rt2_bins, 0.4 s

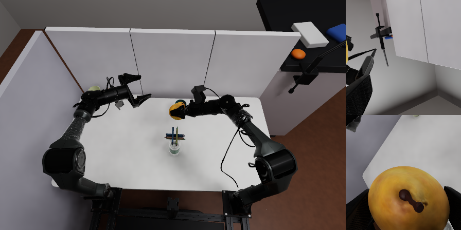R 321 -14 316, 17 84 -52, 60 -51 -61, 72. L 405 139 374, 52 -82 -22, 85 51 13, 99. Camera -115 -3 1005, 52 1 -86, 3 -100 1

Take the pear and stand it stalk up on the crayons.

0 103 114 114 90 99 162 83 131 140 129 129 128 135 1
